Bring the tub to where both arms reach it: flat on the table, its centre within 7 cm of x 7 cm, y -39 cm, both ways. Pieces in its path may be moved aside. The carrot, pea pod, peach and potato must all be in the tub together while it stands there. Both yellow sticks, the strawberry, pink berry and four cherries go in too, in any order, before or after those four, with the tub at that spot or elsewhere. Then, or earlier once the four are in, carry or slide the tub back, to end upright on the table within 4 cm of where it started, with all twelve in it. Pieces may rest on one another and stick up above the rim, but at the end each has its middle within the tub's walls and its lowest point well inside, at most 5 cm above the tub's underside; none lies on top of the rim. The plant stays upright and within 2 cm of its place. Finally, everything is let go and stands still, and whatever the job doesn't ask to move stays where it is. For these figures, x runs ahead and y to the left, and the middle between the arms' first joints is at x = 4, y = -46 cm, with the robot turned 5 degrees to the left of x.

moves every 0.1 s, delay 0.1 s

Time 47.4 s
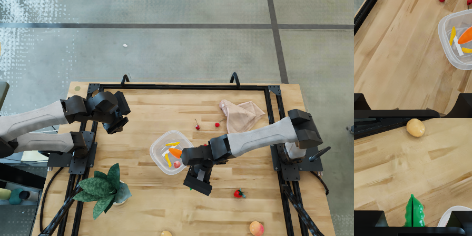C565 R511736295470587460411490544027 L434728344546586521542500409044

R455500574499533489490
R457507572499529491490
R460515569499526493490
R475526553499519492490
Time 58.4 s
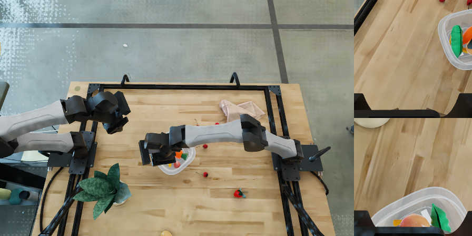C565 R484749316464593493475498597045 L434728344546586521542500409044

R507505493498497496490
R508505494498497496490
R508505495498497496490
R507504496498498496490
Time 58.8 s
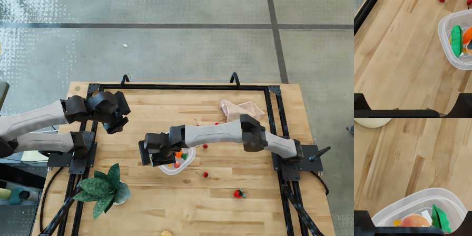C565 R484750316465593492474498596045 L434728344546586521542500409044

R506504496499499497490
R505503497
R504503498
R504503499
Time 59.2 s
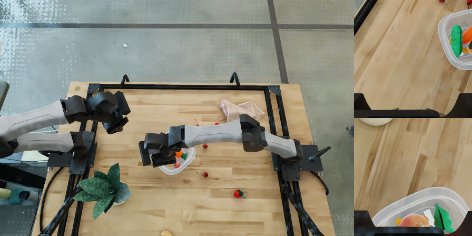C565 R484750315466594490472500596045 L434728344546586521542500409044

R504503499
R504503499
R503503499
R503503499
R503503500
R502502500
R501502501
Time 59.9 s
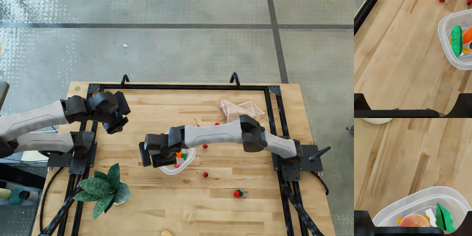C565 R485750315467594490472500596045 L434728344546586521542500409044

R501502501
R501502501
R501503501
R501502501
R501502501
R501502501
R501502501
R501502501
R501502501500500499514
R501502501500500499510
R501502501500500499510
hold
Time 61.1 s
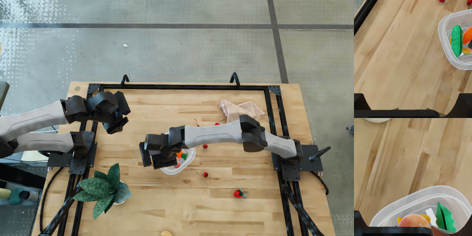C565 R486751315468594490472500596055 L434728344546586521542500409044

R496497500
R494495501
R495471500499503507500
R496447499498506511500
R499432485498512515500
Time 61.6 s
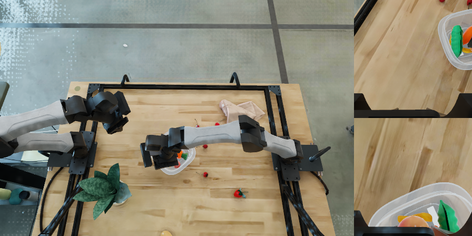C565 R487752315470595490473501596055 L434728344546586521542500409044

R499416471497518518500
R497420446497525520500
R494433426496530521500
R497462417494537518500
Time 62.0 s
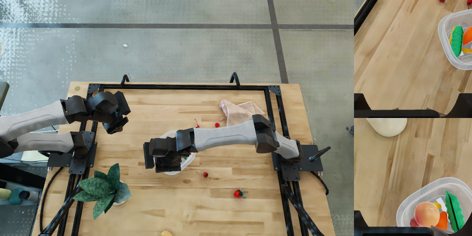C565 R490737303461592492486503599055 L434728344546586521542500409044

R498483417492542516500
R495495422491547517505
R491498426489550520505
R486497424486548524507
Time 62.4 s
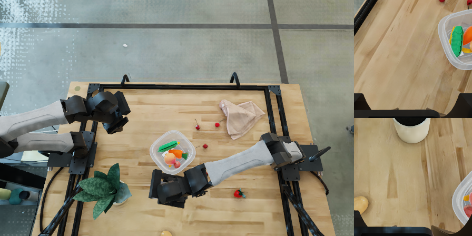C565 R494735272453588500515508599058 L434728344546586521542500409044

R484499422484545526500
R486500422483537525505
R485495421483531526500
R481489440485523523500
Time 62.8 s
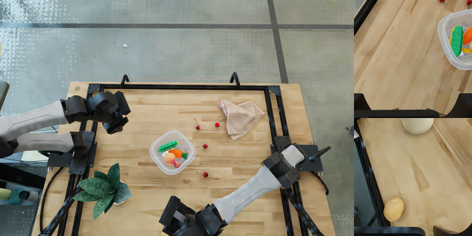C565 R497741244443582510544520588063 L434728344546586521542500409044

R477486457488517520500
R477483480491513516500
R474481496494511513500
R477480501495509511500
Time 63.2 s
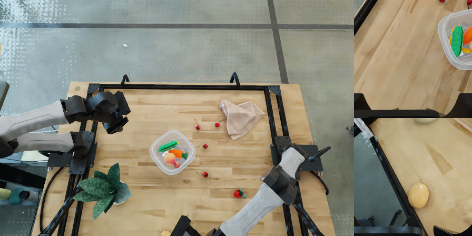C565 R498744230436576511551531581064 L434728344546586521542500409044

R479480500496506510500
R480481500496505509500
R481482500497505509500
R483484500497504508500
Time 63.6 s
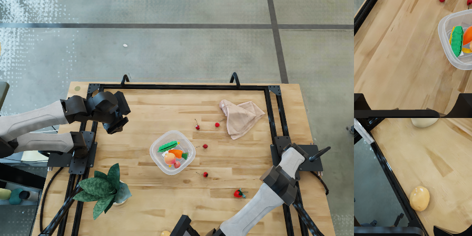C565 R496742230434574512552534578064 L434728344546586521542500409044

R488489501498503506500
R494496501499502503500
hold
hold
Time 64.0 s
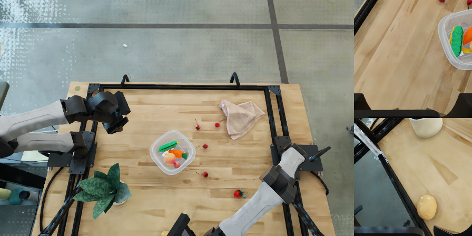C565 R492739230430570513553539576064 L434728344546586521542500409044

R502501500
R502501500
R502501499
R502501499
R502501500
R502501500
R502501499
R502501499
R491512509502503500500
R480524518504507501500
R475536523506509502500
R473541525508510502500
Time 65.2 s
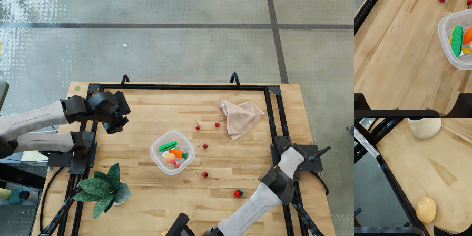C565 R490742232430569516554538575064 L434728344546586521542500409044

R480534520506507502500
R486521510504505502500
R491506503501502503500
R492500499500502503500
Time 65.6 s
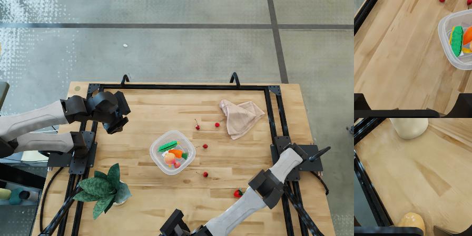C565 R485755238432569526560531574064 L434728344546586521542500409044

R495498497500501503493
R497499495500500502493
R499501496500500501460
R498501498500500501460
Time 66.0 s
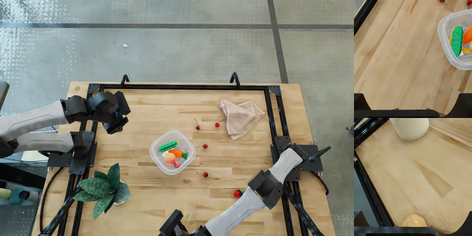C565 R484755238431568526560532573048 L434728344546586521542500409044

R498501498500500501460
R498501498500500501460
R498501498500500501460
R498501498500500501460
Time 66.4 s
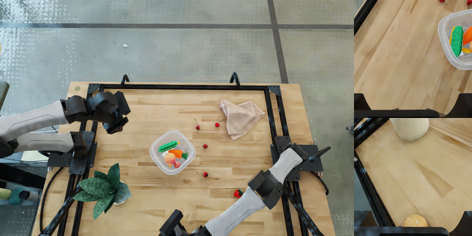C565 R484755238431568526560533573042 L434728344546586521542500409044

R502482510
R506464521500501499490
R511455548502504496490
R514446571503507494490
R514442590503511492490
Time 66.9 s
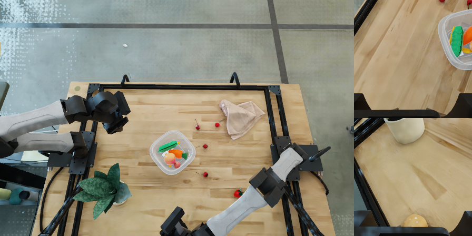C565 R486752244433569529562530572042 L434728344546586521542500409044

R513444597502512491490
R517452595501512490490
R524463591501511488490
R529469587499510487490
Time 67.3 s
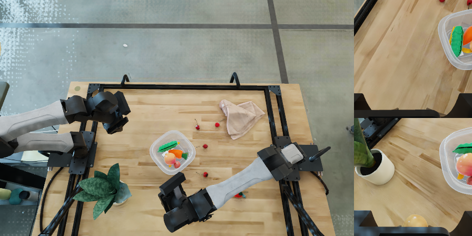C565 R486737274442570541575527560042 L434728344546586521542500409044

R530470585498511488490
R530474586497512488490
R530478586497513489490
R531503578497513485490
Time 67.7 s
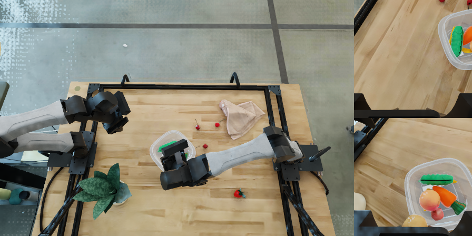C565 R489731304456574551587522545042 L434728344546586521542500409044

R534527570497512480490
R533540546497507479490
R532550527497504478490
R525546510497500481490
